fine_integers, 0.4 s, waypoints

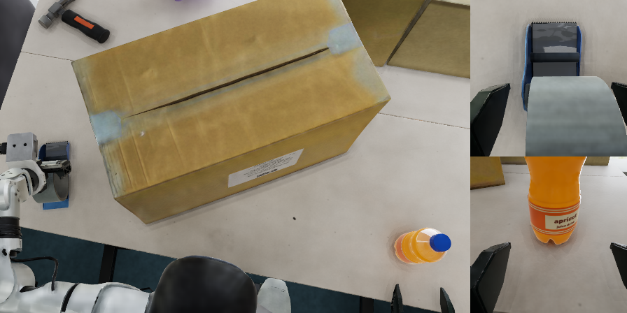R 141 -370 54, 97 16 -17, 16 -99 -1, 82. L 220 425 52, 47 14 -87, 32 -95 2, 82. Camera 78 -15 919, 28 6 -96, 22 -98 0
14067,-36995,5397,-23156,-1863,-19476,8180,21963,42512,5245,-29423,-4894,-7769,8180

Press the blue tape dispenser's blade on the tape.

14066,-36974,5409,-23162,-1857,-19465,8180,22170,42717,4601,-29367,-4835,-7665,4086
